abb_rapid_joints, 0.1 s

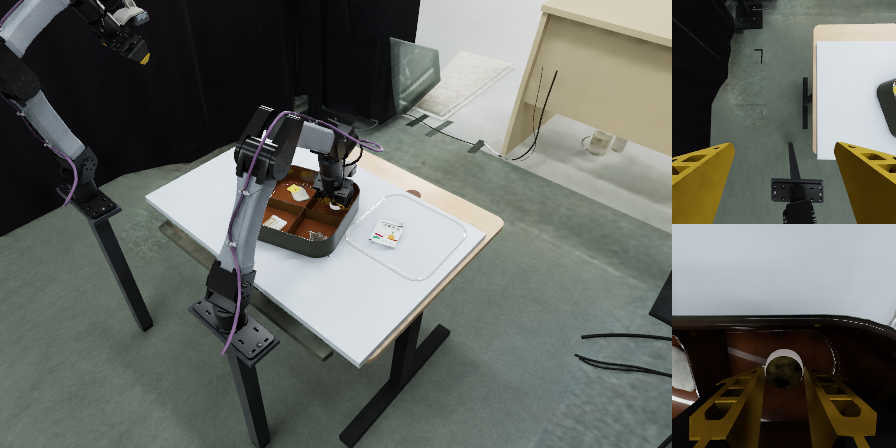R joints 12 124 87 -40 -2 -7, 441 -212 19, 21 8 -97, 32 -95 -1, 35. L joints 13 76 98 -84 5 11, 268 359 327, 48 2 -88, 2 -100 -1, 93. Camera -313 -887 903, 54 48 -69, 67 -74 0
T_ROB_R: MoveAbsJ [12.2,124.0,87.0,-40.1,-1.7,-6.7], vmax, fine, tool0;
T_ROB_R: g_MoveTo 35.0;
T_ROB_L: MoveAbsJ [13.4,76.1,98.3,-84.3,5.2,11.1], vmax, fine, tool0;
T_ROB_L: g_MoveTo 93.0;

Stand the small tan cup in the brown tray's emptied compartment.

T_ROB_R: MoveAbsJ [12.3,124.1,86.6,-40.1,-1.5,-6.7], vmax, fine, tool0;
T_ROB_R: g_MoveTo 46.1;
